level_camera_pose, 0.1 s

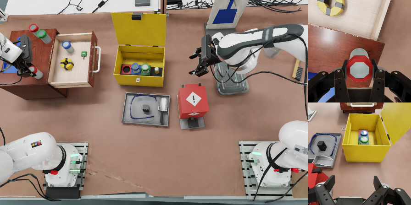R 149 867 496, -70 71 7, 9 0 100, 88. L -631 776 437, 0 100 0, 29 0 -96, 46. Camera 1038, -4 95 32, 100 5 0
R537717374430571507509500600088 L342694359500600500529500404046

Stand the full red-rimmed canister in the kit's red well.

L342693359500600500529500404006
